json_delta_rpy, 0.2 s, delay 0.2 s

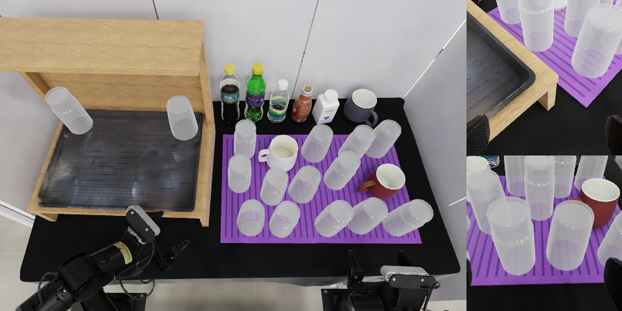R 97 -313 191, 87 -3 -49, -4 -100 -1, 101. L 166 144 172, 52 -54 -66, -72 -69 -1, 88. Camera -1 -5 865, 46 0 -89, -1 -100 -1

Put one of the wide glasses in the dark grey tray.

{"left": {"position": {"x": 7.1, "y": -28.0, "z": -3.0}, "rotation": {"roll": 1.3, "pitch": 1.3, "yaw": -2.4}, "grip": 0.87}}
